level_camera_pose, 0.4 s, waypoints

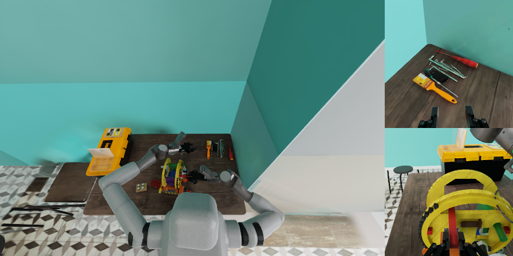R -48 964 374, -96 25 13, 14 0 99, 12. L -7 935 590, 80 44 40, 48 -9 -87, 40. Camera 1192, -1 77 64, 100 1 0
R488741343404525513514500599012 L498734398580544540548491413040

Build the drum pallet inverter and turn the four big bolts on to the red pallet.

R486741344404525514514500599000
